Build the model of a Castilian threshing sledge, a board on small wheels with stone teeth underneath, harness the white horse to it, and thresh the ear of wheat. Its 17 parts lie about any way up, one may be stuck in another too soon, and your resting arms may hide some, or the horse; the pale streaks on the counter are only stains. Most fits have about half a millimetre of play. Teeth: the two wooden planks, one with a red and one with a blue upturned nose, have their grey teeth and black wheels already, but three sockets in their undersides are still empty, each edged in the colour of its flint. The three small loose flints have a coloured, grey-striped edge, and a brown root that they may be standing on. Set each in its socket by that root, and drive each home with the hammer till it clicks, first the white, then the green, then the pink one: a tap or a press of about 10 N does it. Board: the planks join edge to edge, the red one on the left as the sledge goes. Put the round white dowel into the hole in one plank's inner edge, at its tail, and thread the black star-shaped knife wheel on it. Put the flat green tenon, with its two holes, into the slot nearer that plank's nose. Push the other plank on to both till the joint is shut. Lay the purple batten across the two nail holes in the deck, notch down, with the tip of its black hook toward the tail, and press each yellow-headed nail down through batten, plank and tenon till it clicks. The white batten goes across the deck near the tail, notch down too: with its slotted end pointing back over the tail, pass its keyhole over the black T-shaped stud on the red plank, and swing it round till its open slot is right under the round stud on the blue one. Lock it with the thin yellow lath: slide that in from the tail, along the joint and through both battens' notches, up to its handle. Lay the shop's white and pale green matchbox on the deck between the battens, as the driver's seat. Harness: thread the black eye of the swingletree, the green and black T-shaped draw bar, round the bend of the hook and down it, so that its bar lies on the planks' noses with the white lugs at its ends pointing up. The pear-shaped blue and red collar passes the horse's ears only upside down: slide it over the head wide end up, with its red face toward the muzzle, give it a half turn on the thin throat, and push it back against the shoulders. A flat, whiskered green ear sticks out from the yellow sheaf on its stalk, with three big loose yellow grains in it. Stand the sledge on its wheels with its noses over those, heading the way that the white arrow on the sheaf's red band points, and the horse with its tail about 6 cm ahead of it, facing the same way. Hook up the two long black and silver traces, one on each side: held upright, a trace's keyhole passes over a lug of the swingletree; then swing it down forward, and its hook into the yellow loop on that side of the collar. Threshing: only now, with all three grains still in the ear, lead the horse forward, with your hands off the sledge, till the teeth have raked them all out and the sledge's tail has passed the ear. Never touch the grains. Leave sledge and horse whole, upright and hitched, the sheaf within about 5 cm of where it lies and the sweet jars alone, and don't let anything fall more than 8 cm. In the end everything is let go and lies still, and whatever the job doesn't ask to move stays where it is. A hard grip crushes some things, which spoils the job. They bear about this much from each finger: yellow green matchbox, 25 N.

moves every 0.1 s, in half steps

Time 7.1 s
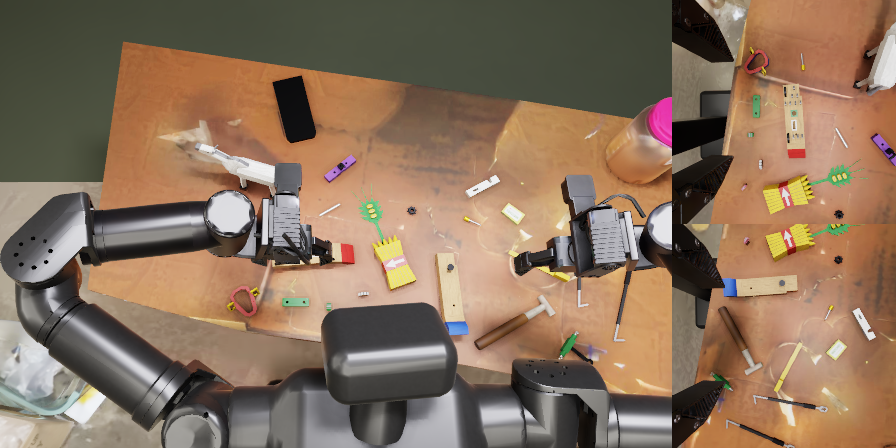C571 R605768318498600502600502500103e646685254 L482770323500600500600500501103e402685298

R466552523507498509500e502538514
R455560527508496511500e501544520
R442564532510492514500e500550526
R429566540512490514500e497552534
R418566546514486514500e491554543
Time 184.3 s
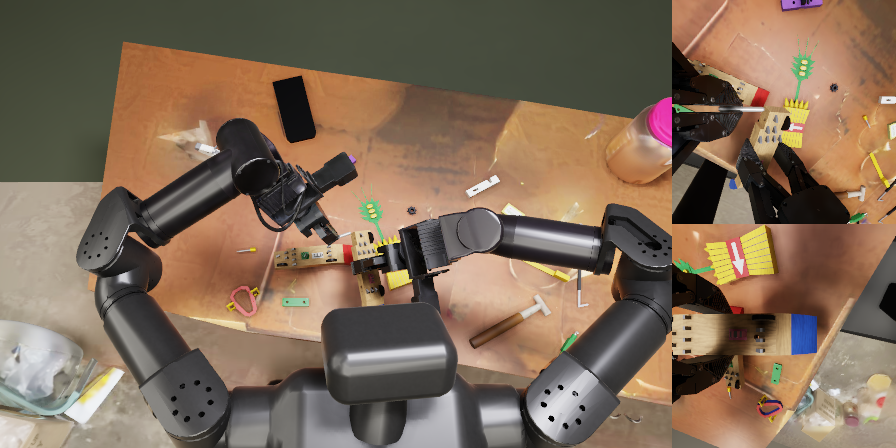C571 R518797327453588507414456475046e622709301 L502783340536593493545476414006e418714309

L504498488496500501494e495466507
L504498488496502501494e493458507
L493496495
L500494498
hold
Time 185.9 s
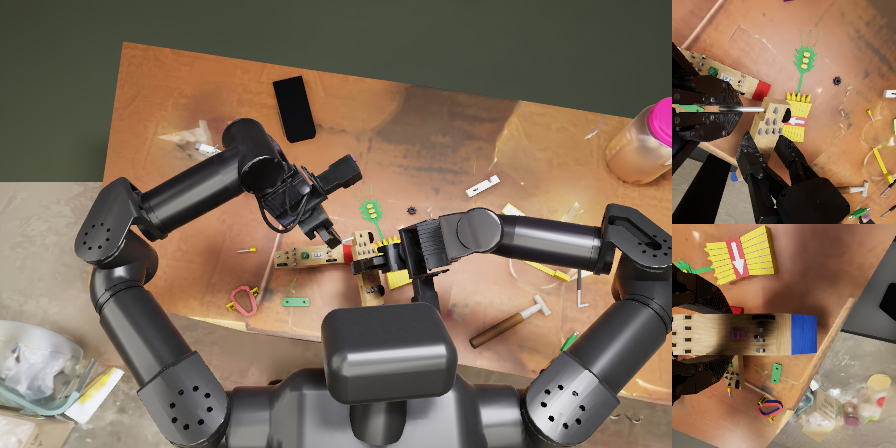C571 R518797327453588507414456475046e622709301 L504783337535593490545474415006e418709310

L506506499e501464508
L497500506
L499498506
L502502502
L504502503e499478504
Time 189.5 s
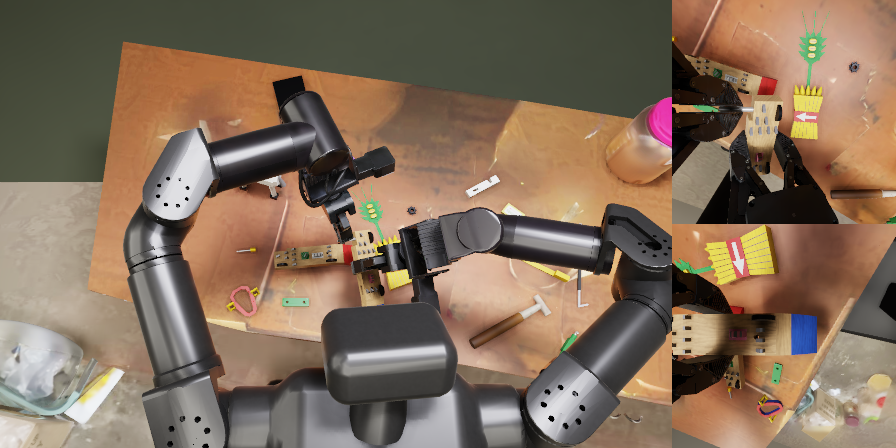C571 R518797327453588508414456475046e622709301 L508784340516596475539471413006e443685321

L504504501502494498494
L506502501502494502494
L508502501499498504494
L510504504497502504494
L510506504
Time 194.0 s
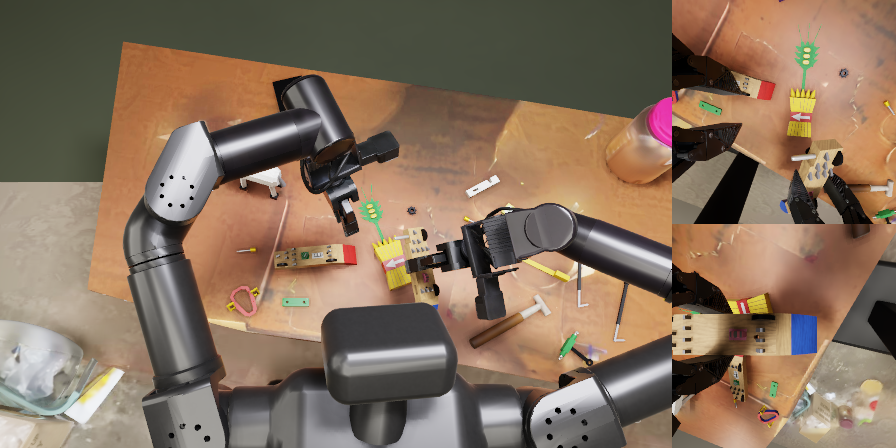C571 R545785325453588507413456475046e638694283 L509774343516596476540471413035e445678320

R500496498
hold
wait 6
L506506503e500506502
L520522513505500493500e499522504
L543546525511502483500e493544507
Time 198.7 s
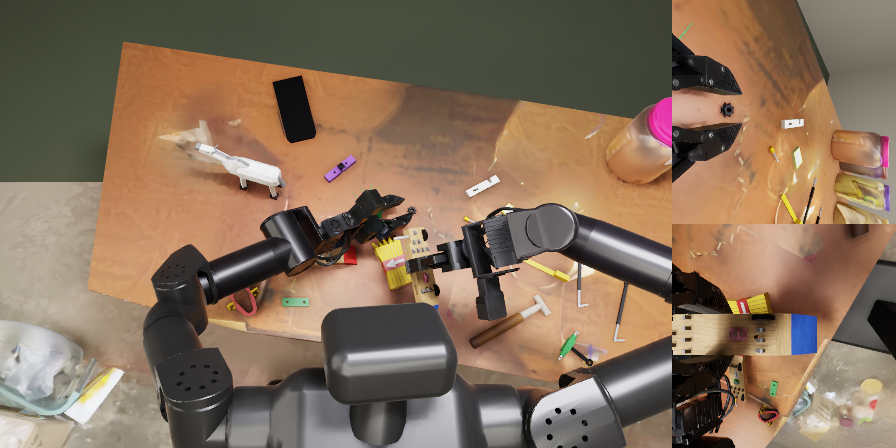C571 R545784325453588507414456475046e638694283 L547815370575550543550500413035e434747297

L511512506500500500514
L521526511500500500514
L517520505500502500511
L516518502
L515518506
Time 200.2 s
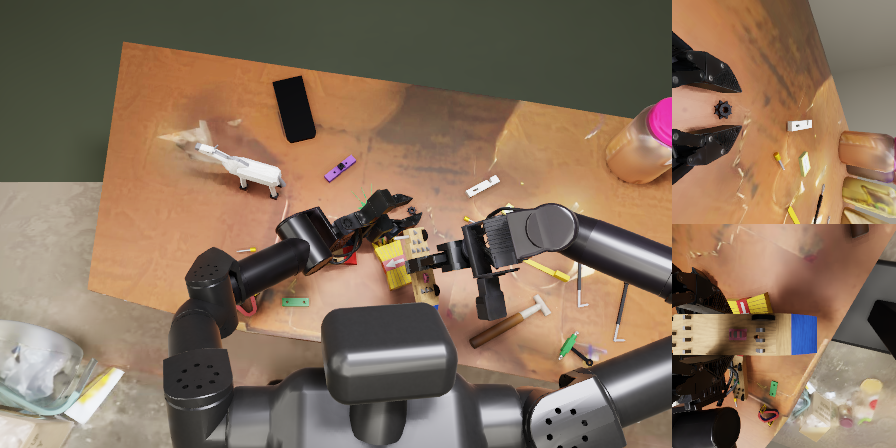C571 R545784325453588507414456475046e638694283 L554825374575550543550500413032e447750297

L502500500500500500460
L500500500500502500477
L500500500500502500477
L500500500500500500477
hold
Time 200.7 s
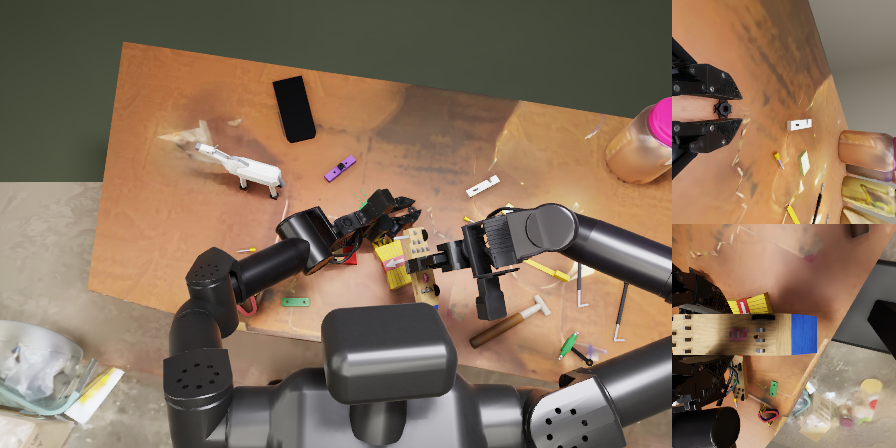C571 R545784325453588507414456475046e638694283 L554825374576550542549500413023e447750298

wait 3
L500468500
L500438500
L499416508
L496414512
L497446508
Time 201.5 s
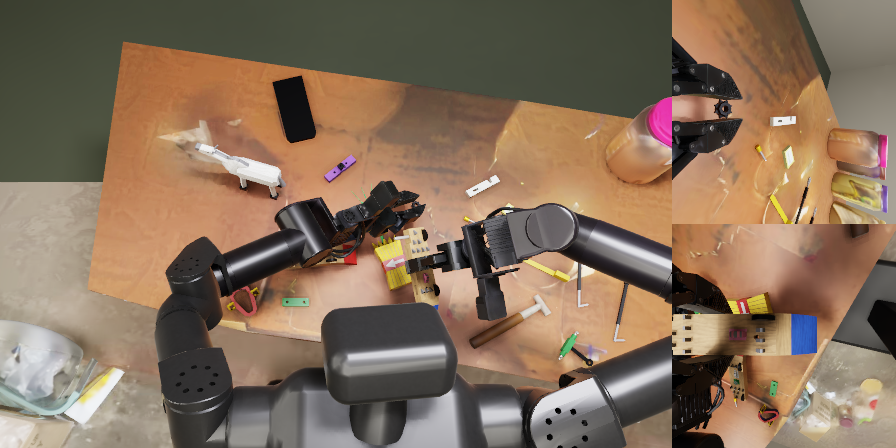C571 R545784325453588507414456475046e638694283 L554812372575551542549499413023e440746300

L497476508
L495498503
L497498504
L497496504
L497498504
L499498504
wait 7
L488496498498500498490e489502494
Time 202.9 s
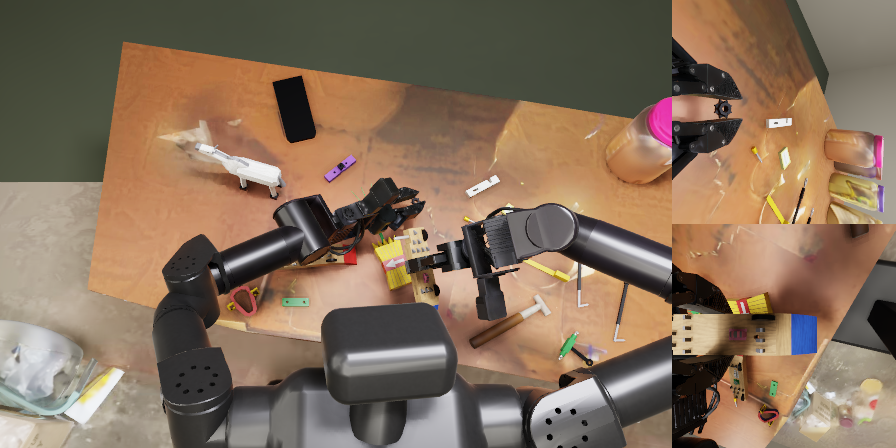C571 R545784325453588507414456475046e638694283 L554809373576550542549499413023e437745299

L454488497497498495490e459506477
L405480497493496493490e422508453
L359472494493494493490e395504431
L331460492496494497490e381492417
L325456483502496502490e382478411
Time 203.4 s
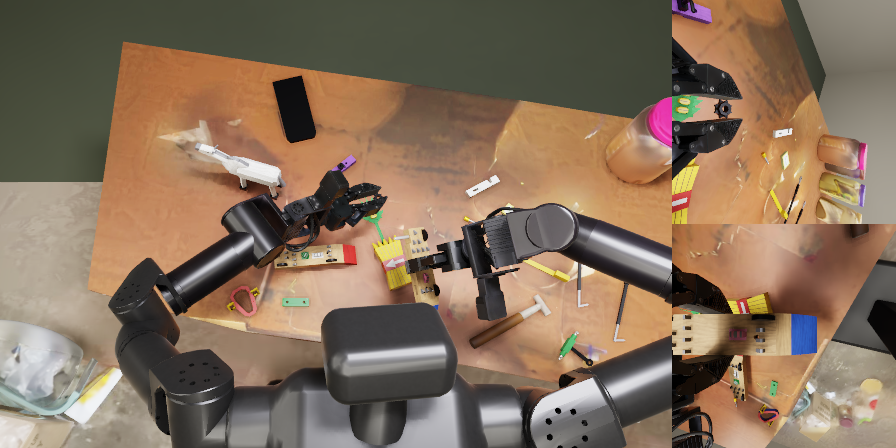C571 R545784325453588507414456475046e638694283 L530801373578547541550494414023e420745289

L340452477505500507490e398468417
L373464470504502511490e421464433
L421478478503502509490e452474456
L468496485e479488480
L491504493
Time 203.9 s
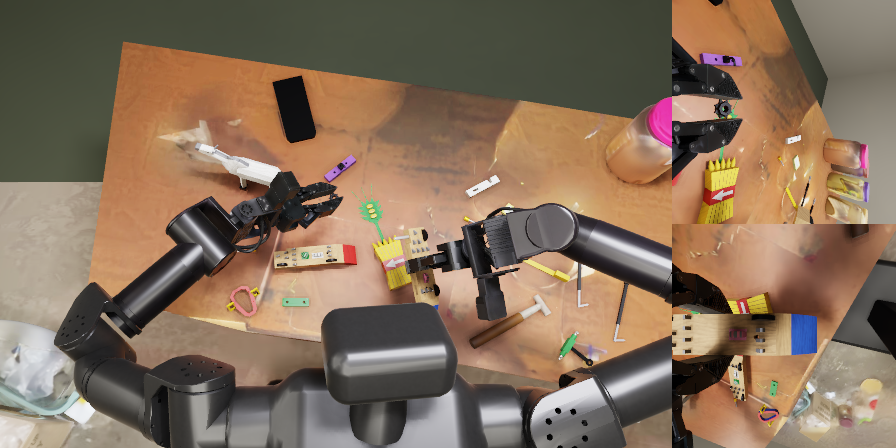C571 R545784325453588507414456475046e638694283 L504792369576550542549500413023e403738276

L499504496
L501502496
L501502496
L501502496
L501504496
L501504496
L501502496
hold
hold
L498504498
L498504498
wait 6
R491508507502494498490e492502515
R462524520506484499490e472512550
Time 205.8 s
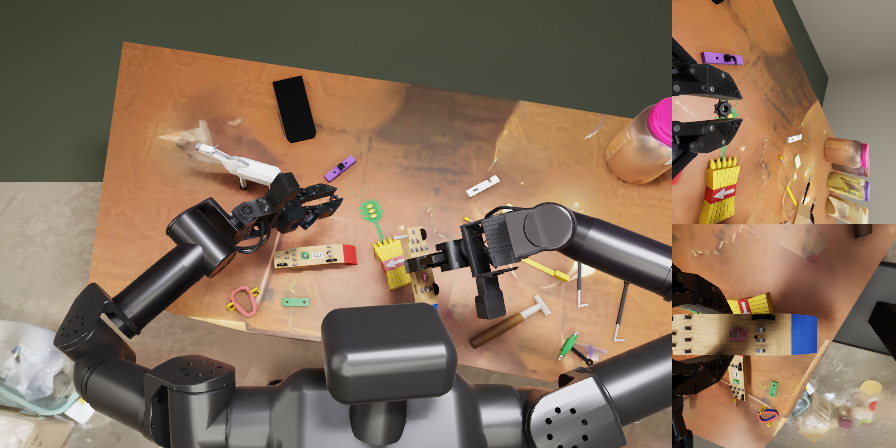C571 R544785326453588507414457472046e636695285 L504792368576550542549500413023e403738275

R422540530512472500490e444530584
R388548527512466504490e426548596
R377542513509468509490e422556585
R407530502505478507490e443544554
R456514495499492504490e472522522
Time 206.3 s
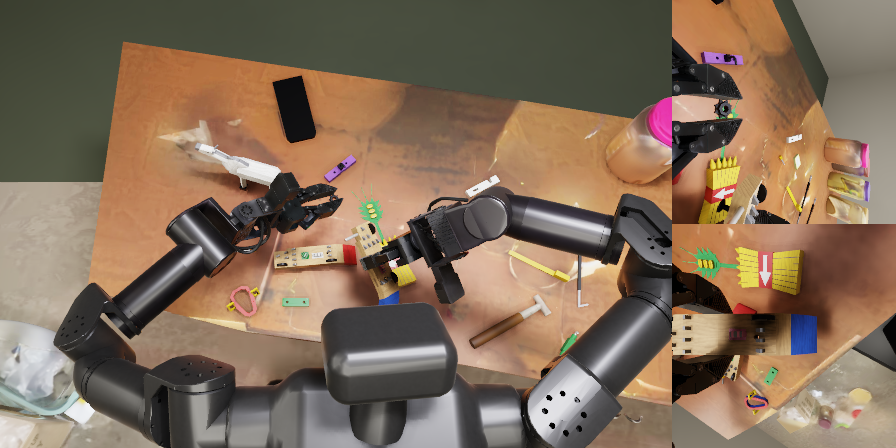C571 R522794331449586504425457450046e623703302 L504792368576550542549500413023e403738275

R488504498
hold
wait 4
L499486494499514506490
L500472488498526510490
L496460497500530512490
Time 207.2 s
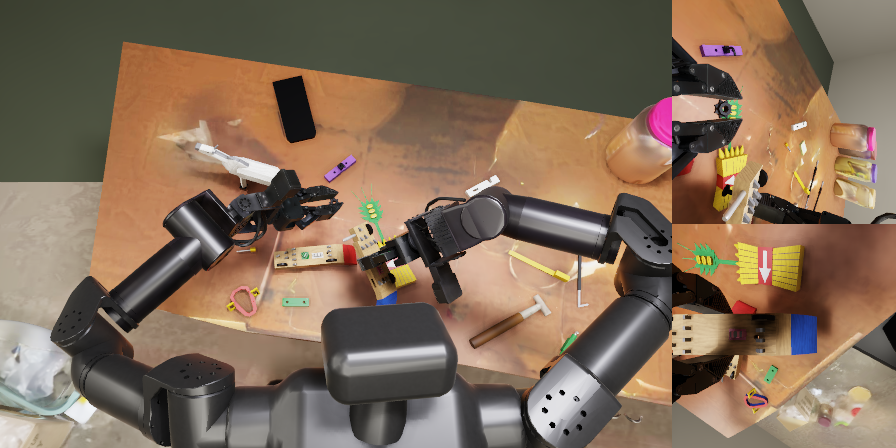C571 R520794331448585503425456450046e622704303 L504790365578554531537499407023e403736278

L496462497502532512490
L496466499502530512490
L498468498502530512490
L503470496504532513490
L503470496504532513490
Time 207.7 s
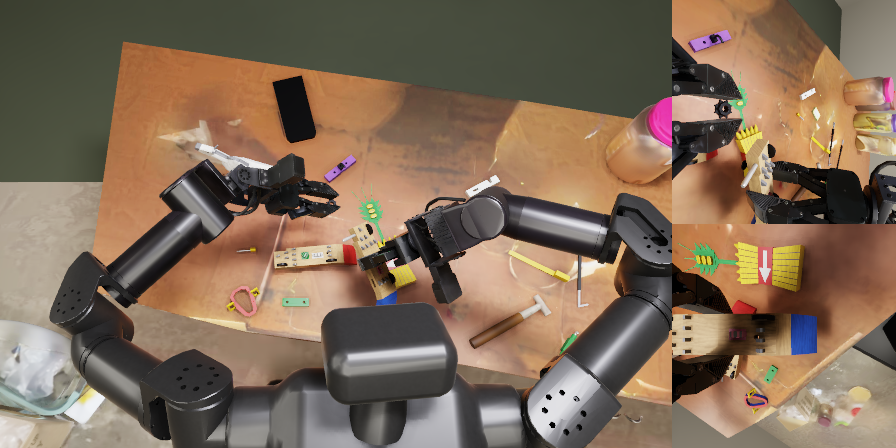C571 R520794331448585503425456450046e622704303 L503784361577564507508502400023e404730287

L503470494504532511490
L503470496506530511490
L503474494506530511490
L503474494506532511490
L503478494506532511490
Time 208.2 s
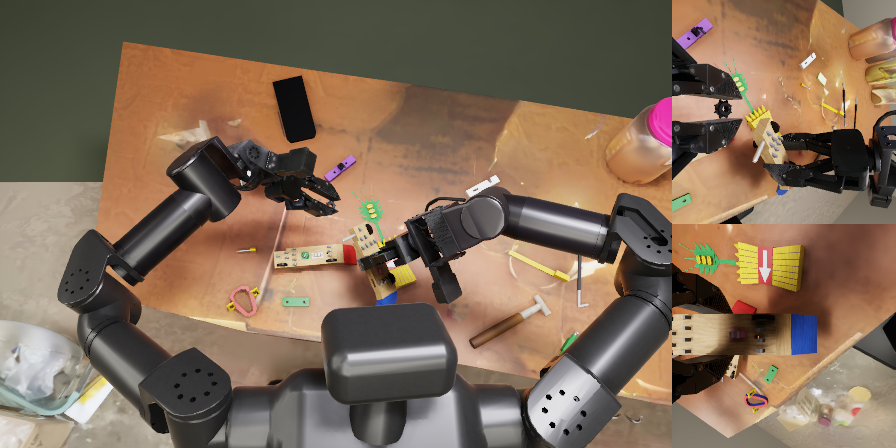C571 R520794331448585503425456450046e622704303 L503780357570571490482504402023e408726294

L503478494509532509490
L503478492509532509490
L501480492509532509490
L503480494509532509490
L503482494511532510490
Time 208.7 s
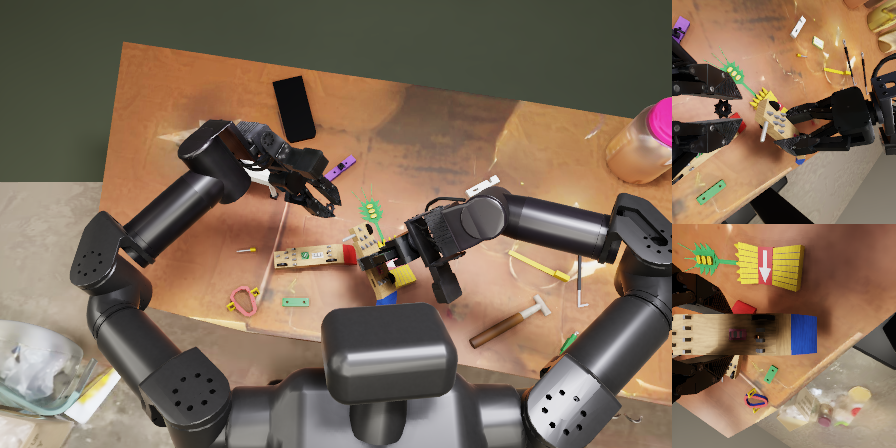C571 R520794331448585503425456450046e622704303 L502776354557578475453507412023e413722301

L503482492511532508490
L504484490511532508490
L501486492511530508490
L503486492511532508490
L501488492511532508490
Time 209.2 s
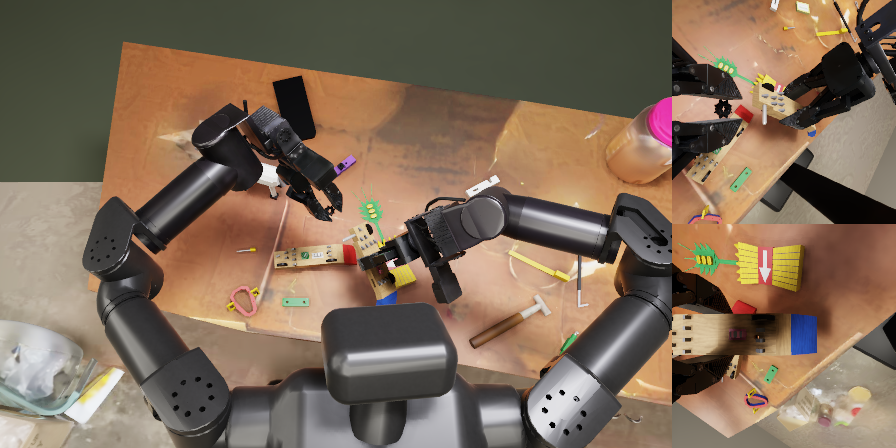C571 R520794331448585503425456450046e622704303 L501774351543585468429510430023e418720307

L504488490513532506490
L502490490514532504490e513470520
L502490490512532504490e513466520
L499490496513532506490
L501490494514532504490
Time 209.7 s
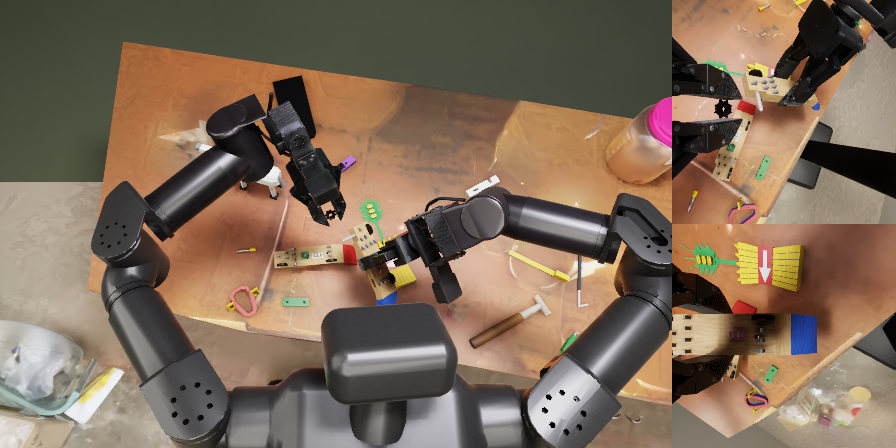C571 R520794331448585503425456450046e622704303 L501772347528590467410512458023e422714311

L502494490514532502490
L502496490514532502490e512470514
L502496490514532502490e512464516
L497494493514532502490
L499494494514530500490
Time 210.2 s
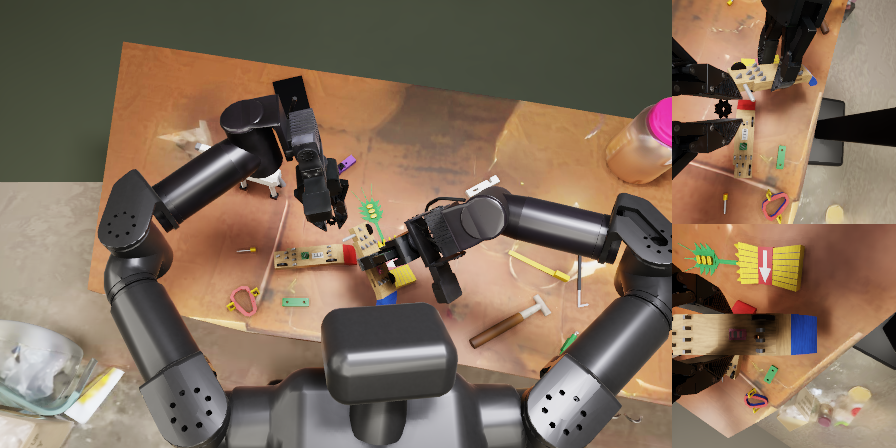C571 R520794331448585503425456450046e622704303 L501772344518594471402515488023e425710314

L501498492514530500490
L502498490514532498490e510470512
L502500488512534498490e510464512
L497498493514534500490
L501500492514532498490
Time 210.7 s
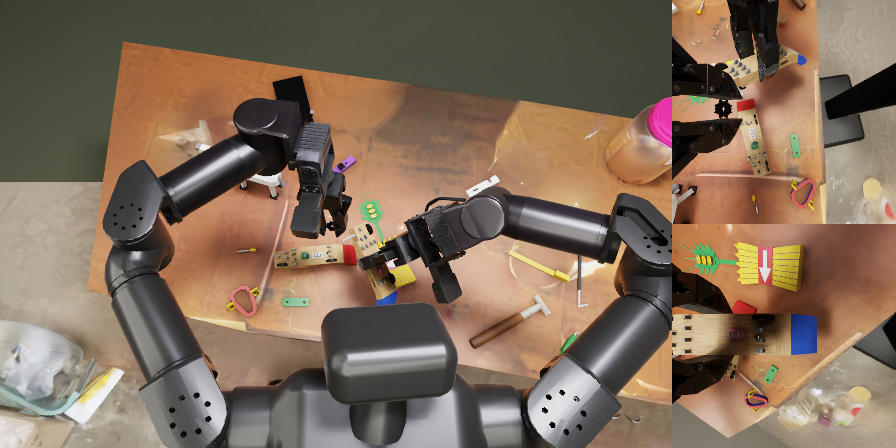C571 R520794331448585503425456450046e622704303 L500773341512597478403516519023e427706316

L502502490513532496490
L504502488511532494490
L504504488511532494490e505488505
L504506486511532494490e506490503
L502504490511532494490
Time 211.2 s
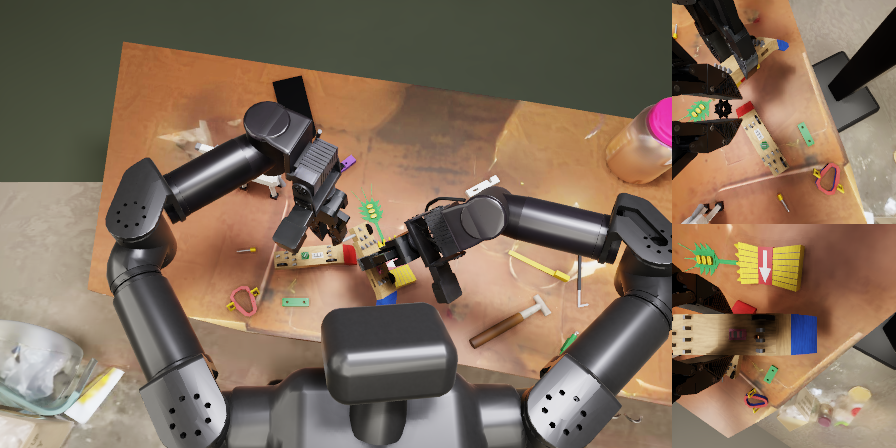C571 R520794331448585503425456450046e622704303 L500775338511598485414517548023e428705316

L504504488509532491490
L504510486509532491490
L506510487507530491490
L506506489503520492490
L505506493503514494490
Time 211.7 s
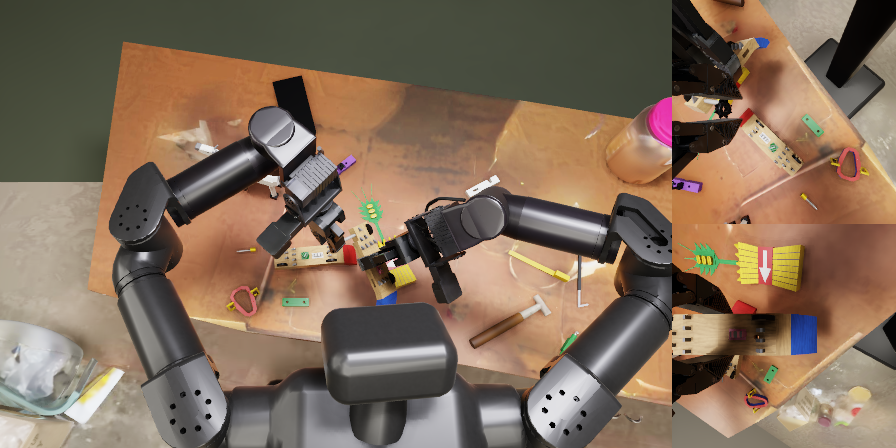C571 R520794331448585503425456450046e622704303 L500777335514598488428519567023e429708316

L503510494505514495490
L505512491505516495490
L506510489503516494490
L507504493501510496490e502500500
L506500499e500492502
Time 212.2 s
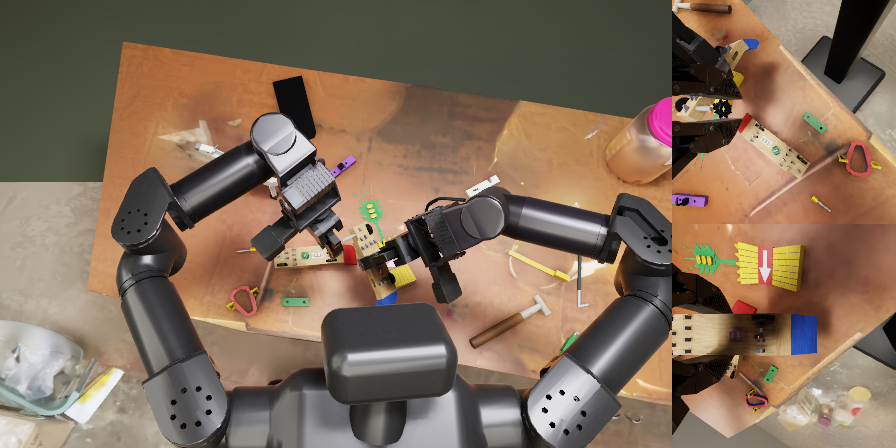C571 R520794331448585503425456450046e622704303 L500780333517598488437520575023e429712315

L501496504
L501496504
L502498502
L502498502
L502496502
L502496502
L502496502
L502498502
L502498502
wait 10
L506502503
L509502505
L509504505
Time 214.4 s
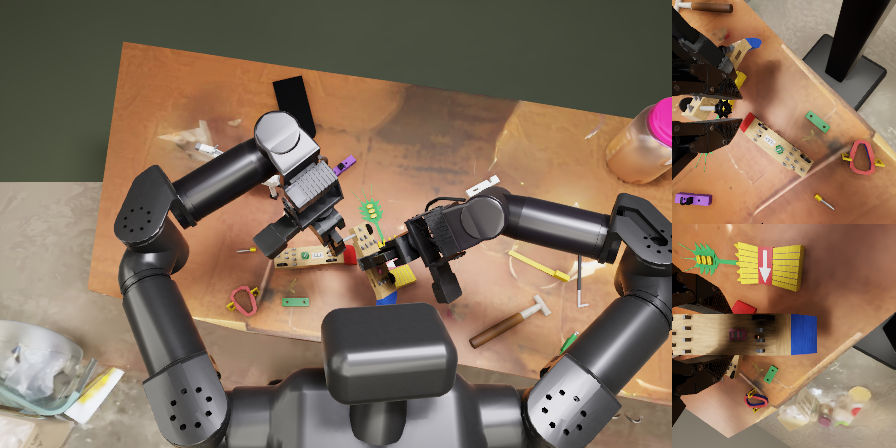C571 R520794331448585503425456450046e622704303 L501779334516598489438519576023e431711316

L509506505
L510506504
L510508502e507488505
L508506501e503484505
L501500506
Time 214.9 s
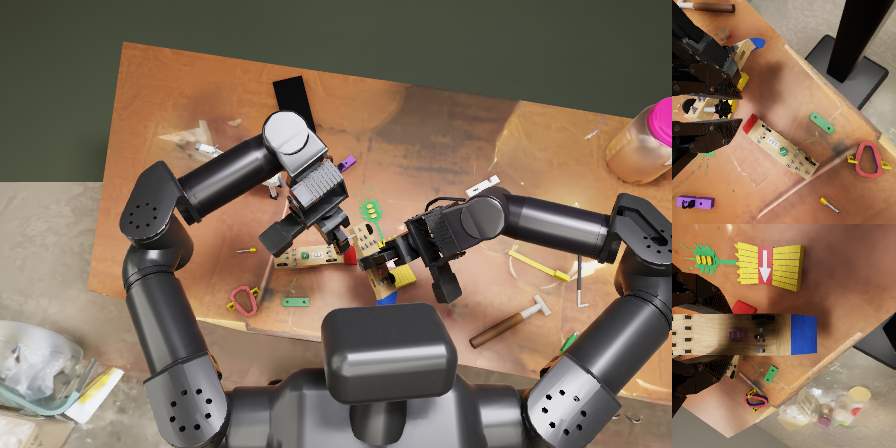C571 R520794331448585503425456450046e622704303 L504780335517598489438519576023e433710317

hold
L500502500
L500502500
L502504500e498484502
L502504502e497480504
L497500504
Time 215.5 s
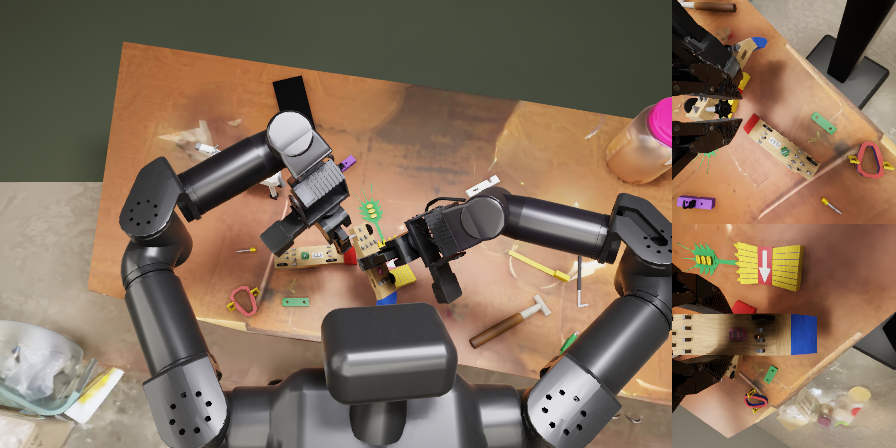C571 R520794331448585503425456450046e622704303 L504781336517598489438519576023e433707318

L500500502
hold
L504504503
L506506503e503484505
L508506503e505480505
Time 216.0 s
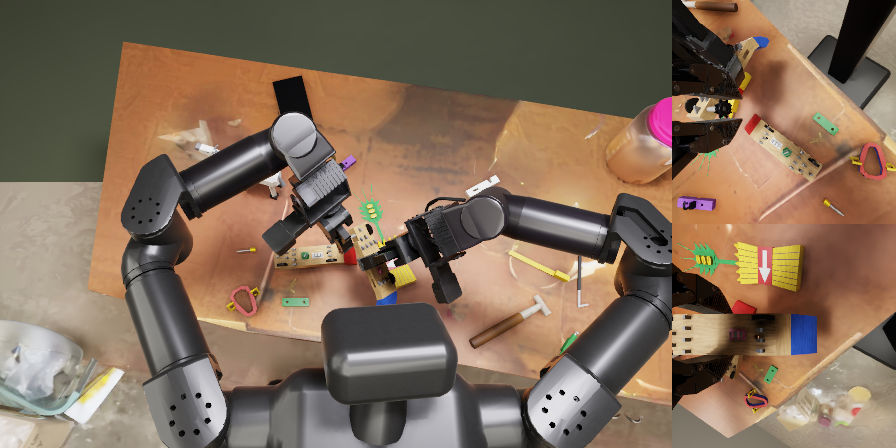C571 R520794331448585503425456450046e622704303 L505781336517598489438520576023e434706319

L505504507
L507506507
L507506505
L508506503e506486503
L508506503e505482505
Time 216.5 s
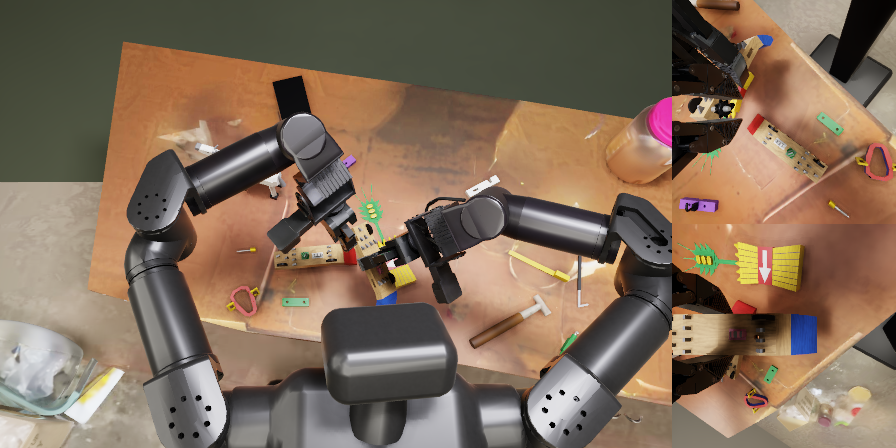C571 R520794331448585503425456450046e622704303 L507782338517598489438520576023e436704319

L501502504
hold
hold
hold
L500502500500500500514
L500502500500500500508
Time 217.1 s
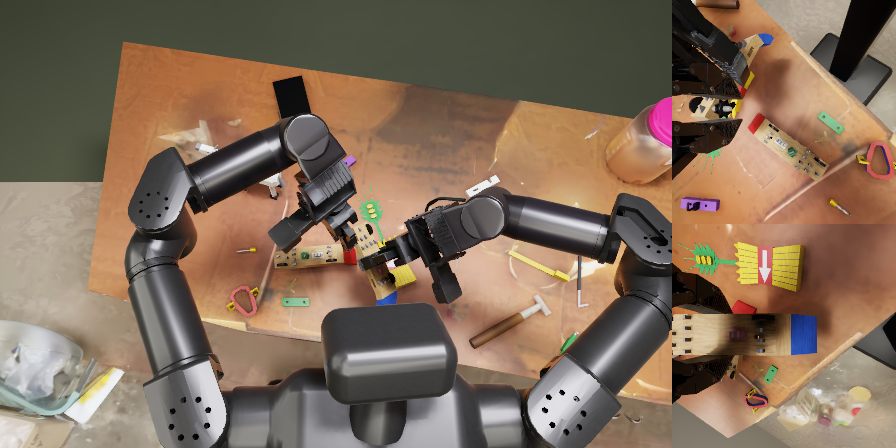C571 R520794331448585503425456450046e622704303 L507783338517598489438519576024e437702320

L500500500500500500505
hold
hold
hold
hold
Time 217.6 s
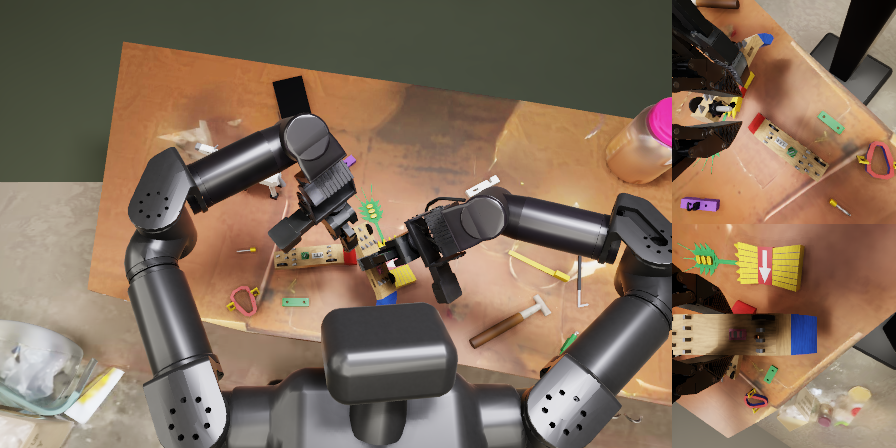C571 R520794331448585503425456450046e622704303 L507783338516598489438519576030e436702320

L496480501
L493458505
L488446510502500500505
L486446512502498500505
L489468508e494458499
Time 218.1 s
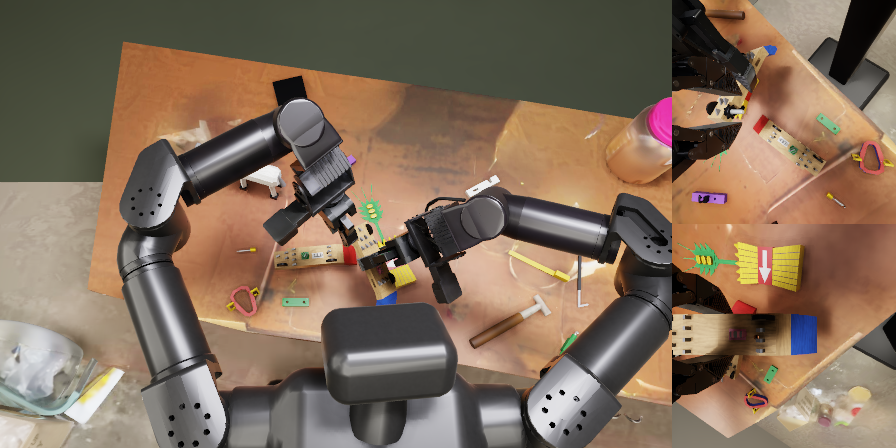C571 R520794331448585503425456450046e622704303 L506773339517598488438520576033e436695320

L493490505e498474500
L493498503
hold
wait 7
R520494503502498498490e509488493
R568476507e535462471
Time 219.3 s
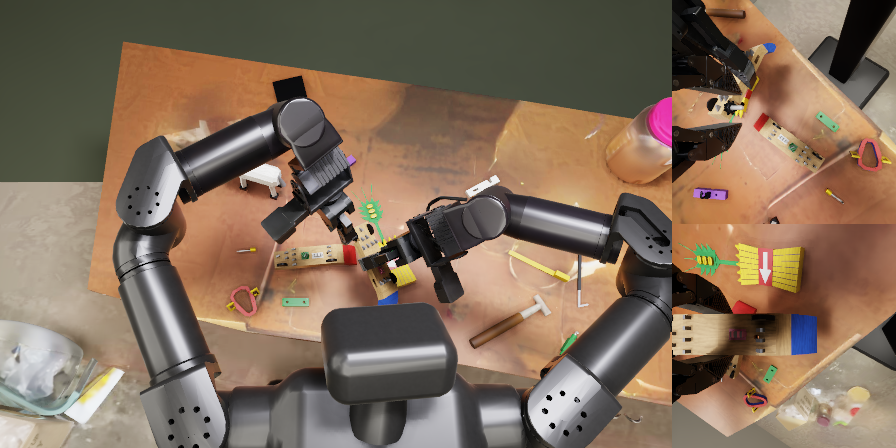C571 R523793331448585502426456449046e624702301 L506772339517598489438519576034e435692320

R619458504503500496490e562440439
R636444499e572436416
R613442489500504500490e562450416
R570458491e540472437
R531482497e517490470
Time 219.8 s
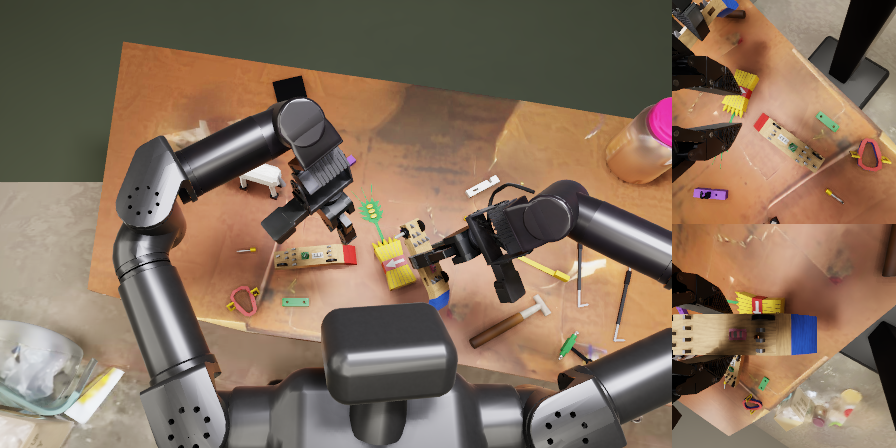C571 R547782329448586503425457450046e636691286 L506772339517598489438519576034e435692320

R509496497
hold
hold
hold
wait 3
L493510495497486504500
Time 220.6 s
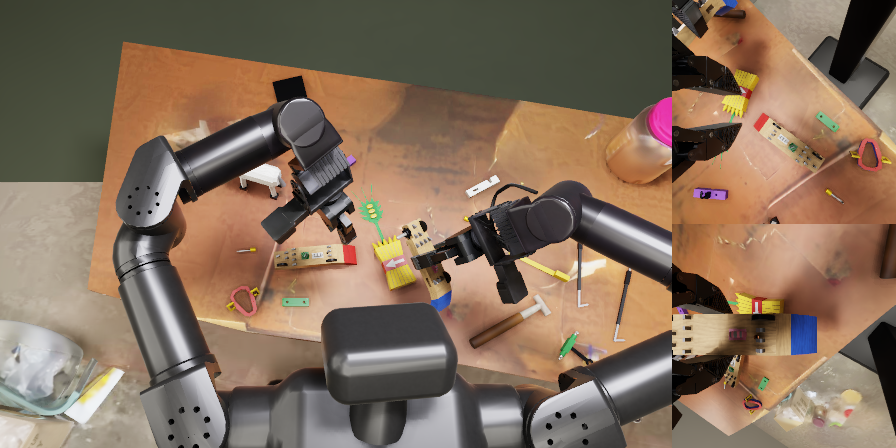C571 R548782329449586503425457450046e637691285 L506772339517598489436519574034e434692320

L483518489495472509500
L472522487492468511500
L472522487492468511500
L474524486492466511500
L476524486491466509500
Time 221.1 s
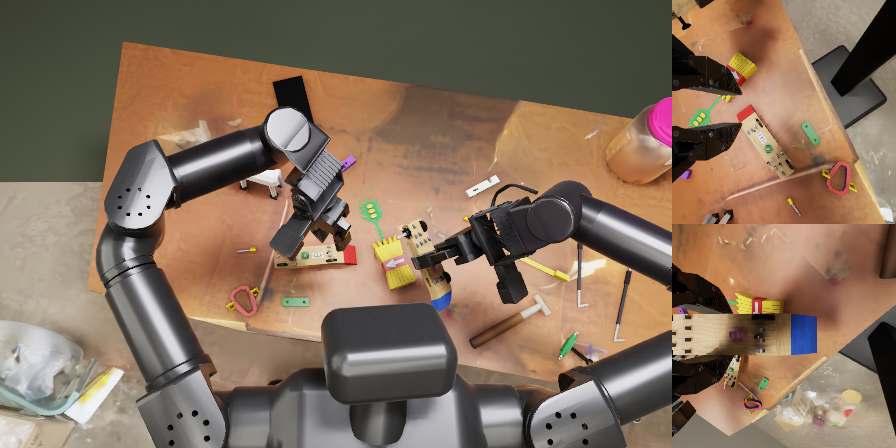C571 R548782329449586503425457450046e637691285 L501778336512598487415518550034e429690317

L476522486491468509500
L476522486491468509500
L478522482489468506500
L476522484489466506500
L476524484487466506500
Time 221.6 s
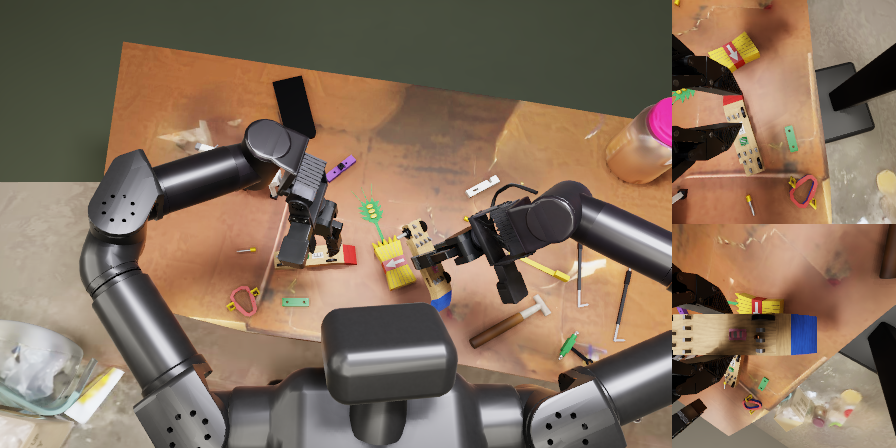C571 R548782329449586503425457450046e637691285 L495783333511598482403515521034e422691314

L477526480487468504500
L477526480487468504500
L477524480485466504500
L479524480486466502500
L479526480486468502500
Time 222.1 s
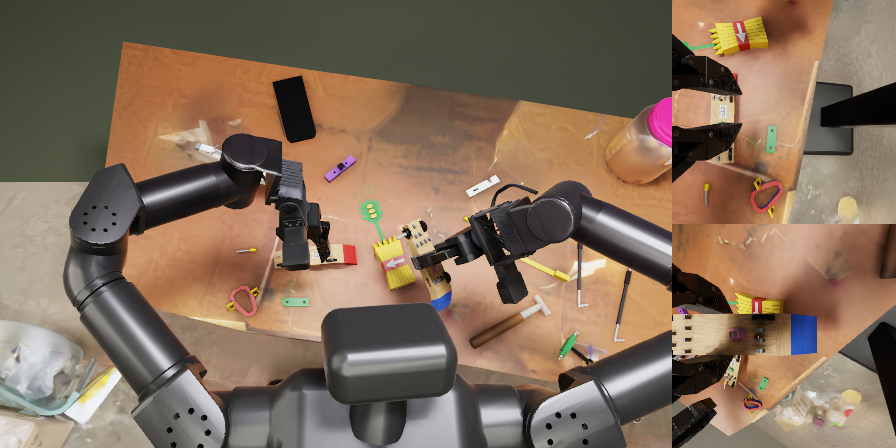C571 R548782329449586503425457450046e637691285 L490788329515596475401513489034e414694309

L479526480486468500500
L479524480486466500500
L479524479486466500500
L481524481486466498500
L479526480486466498500
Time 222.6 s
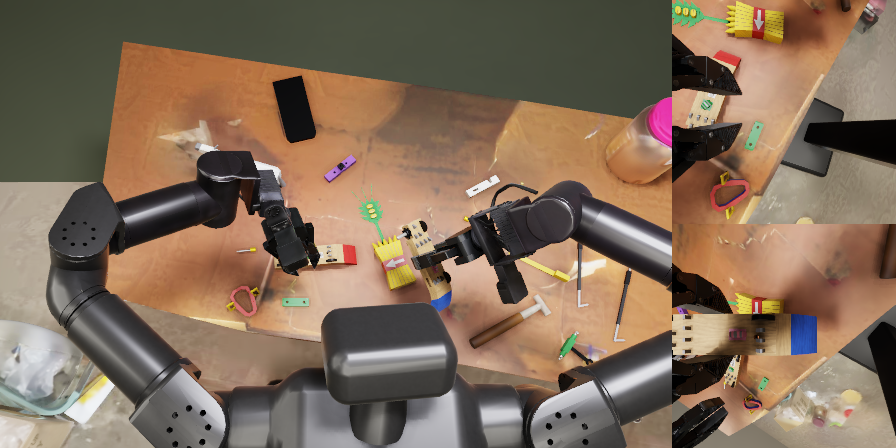C571 R548782329449586503425457450046e637691285 L485794326525592470410511458034e407698303

L479526480486466498500
L479524479486466496500
L479524479487466494500
L479524480487466494500
L479526480487468494500
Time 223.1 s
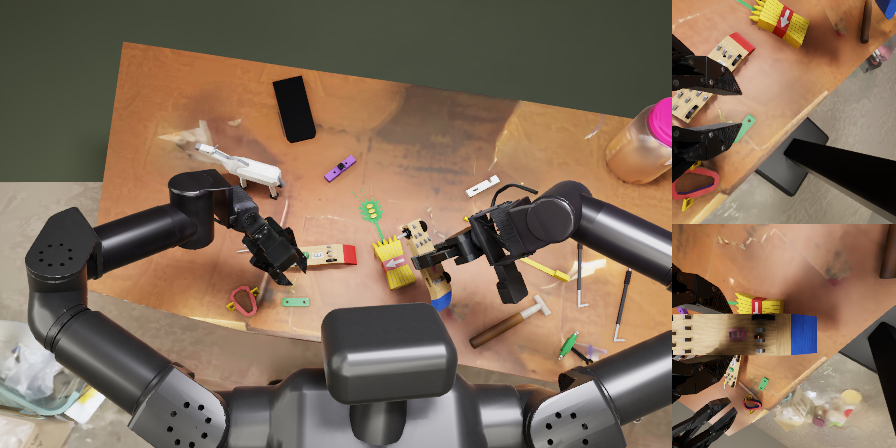C571 R548782329449586503425457450046e637691285 L480800323538588471428509432034e399701294

L479526480487468494500
L479526479487466494500
L479524479489466492500
L479524479489466492500
L479526480489466490500
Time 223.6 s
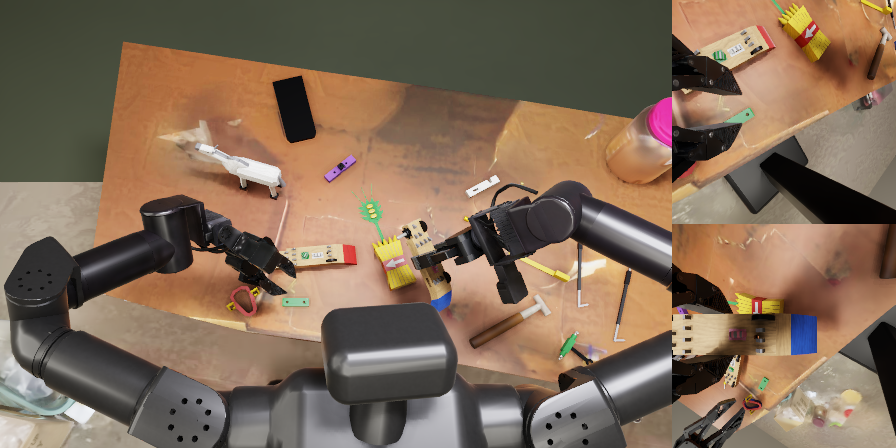C571 R548782329449586503425457450046e637691285 L476805319552582477452506412034e392704284

L479526480489466490500
L477526478489466490500
L477526480489466490500
L481524479491468491500
L482522483493474493500
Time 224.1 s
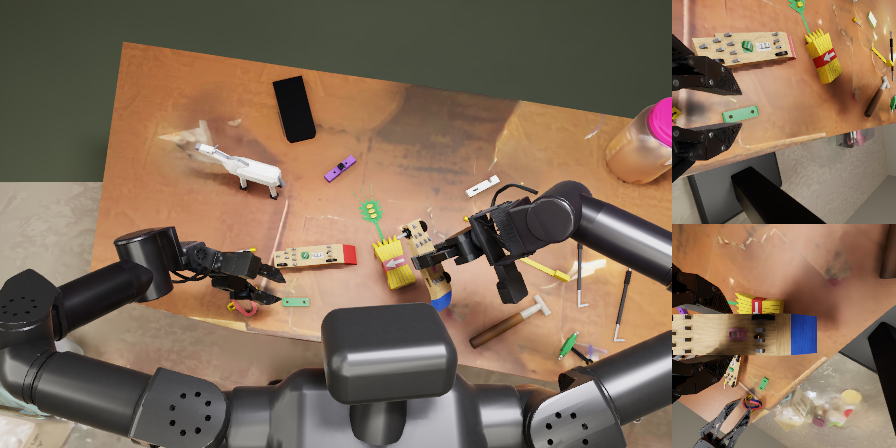C571 R548782329449586503425457450046e637691285 L471810317564576490480503402034e388706274

L487516482493480493500
L492510489497488495500
L491510491496490497500
L491510493497488495500
L489512490497484493500
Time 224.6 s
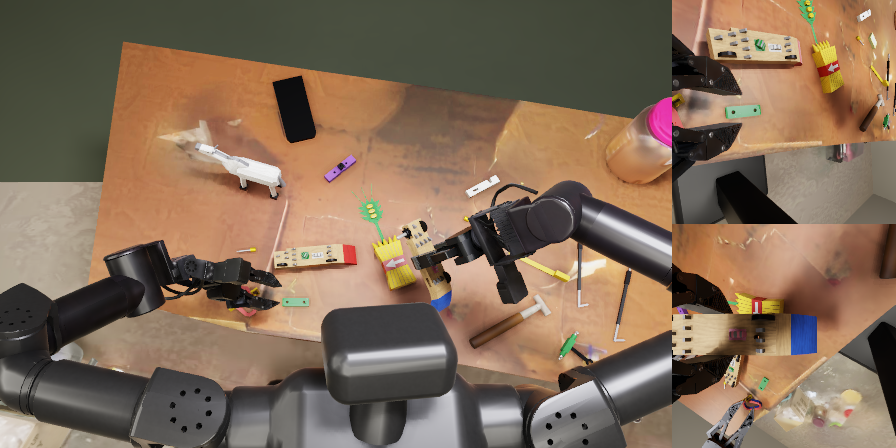C571 R548782329449586503425457450046e637691285 L469812315569572496493502400034e387707269

L488514488497484495500
L490512488496488497500
L495508493498494498500
L499504496
L498502498
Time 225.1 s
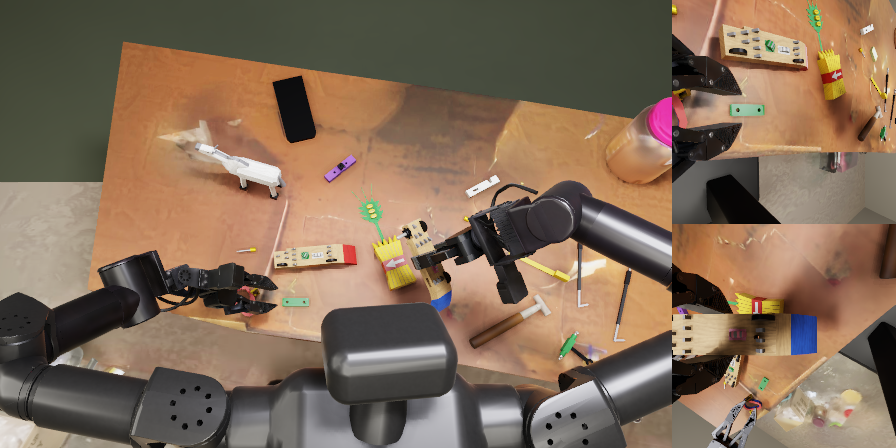C571 R548782329449586503425457450046e637691285 L468814314571571500500501400034e386707267

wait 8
L510514500500500500510
L520528499500500500510
L519522495498502500508
L517520495
L516522499
